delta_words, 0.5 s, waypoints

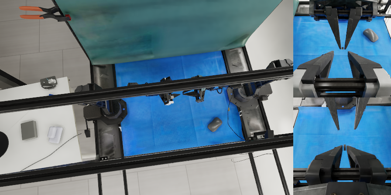R 233 1135 343, -84 53 -11, -13 0 99, 4. L 184 1107 341, 87 47 12, 14 -1 -99, 28. Camera 1396, 0 96 27, 100 0 0

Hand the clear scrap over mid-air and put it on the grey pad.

R right 0 tipaway 0 close 4 L right 8 down 17 near 4 tipleft 2 open 1
